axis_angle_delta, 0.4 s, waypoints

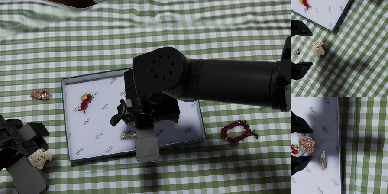R 375 21 28, 0 0 -100, -6 100 0, 50. L 290 281 99, -5 -4 -100, -56 83 0, 62. Camera 158 27 904, 30 -2 -95, -6 -100 0

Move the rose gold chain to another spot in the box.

right position: -0.1 0.0 -1.3; rotation: -0.65 0.75 0.12 0.2; gripper: 5.1
left position: 0.0 0.0 0.0; rotation: 0.69 -0.21 -0.69 0.1; gripper: 6.3
